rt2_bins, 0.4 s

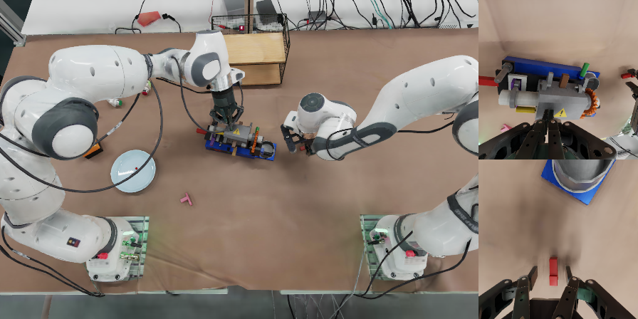R 360 -231 23, 1 -15 -99, 96 28 -4, 50. L 389 81 156, -46 -13 -88, 1 -99 14, 0. Camera -57 34 1055, 33 2 -94, -1 -100 -2

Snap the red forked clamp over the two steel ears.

0 128 128 128 128 128 128 104 128 128 128 128 128 128 254
